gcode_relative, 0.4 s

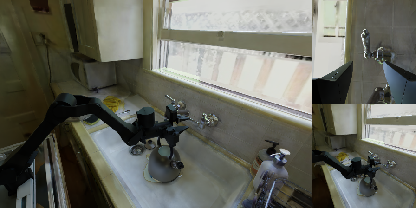R 585 -255 360, 91 -40 9, 8 -4 -100, 42. Camera 143 -533 704, 60 65 -46, 75 -66 5

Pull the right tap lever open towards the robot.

M2
